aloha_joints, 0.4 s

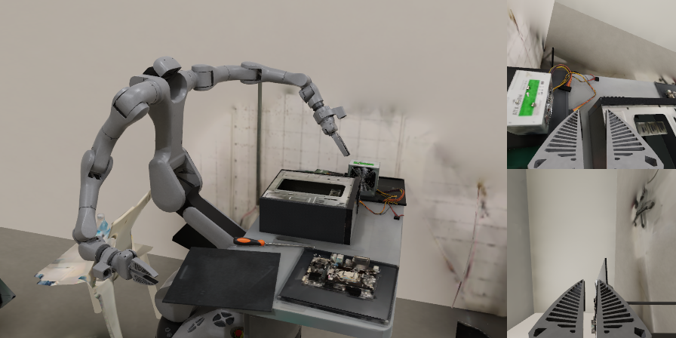R joints -127 1 43 -70 89 -33 59, 214 -532 37, 96 -27 0, 0 0 -100, 20. L joints -8 74 98 -79 -109 46 1, 687 390 244, 60 -25 -76, -5 -96 28, 43. Camera 955 -1606 884, -32 88 -34, 94 34 0
[-0.132, 1.285, 1.708, -1.385, -1.902, 0.799, 0.023, 0.36, -2.208, 0.015, 0.755, -1.219, 1.553, -0.576, 1.031, 0.17]

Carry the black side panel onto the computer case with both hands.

[-0.105, 1.359, 1.563, -1.557, -2.043, 0.984, 0.154, 0.37, -2.208, 0.015, 0.755, -1.219, 1.553, -0.576, 1.031, 0.17]
